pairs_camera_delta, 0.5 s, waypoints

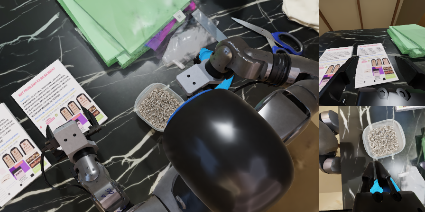R 77 -22 879, -43 56 71, -57 -78 27, 5. L -210 31 827, -49 -69 53, 86 -50 14, 82. Camera 914, 0 -25 -97

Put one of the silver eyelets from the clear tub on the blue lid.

R: position x=+63 y=-54 z=+44 rotation rx=+1.8 ry=+3.8 rz=+23.9 grip=-5 | L: position x=+0 y=+0 z=+0
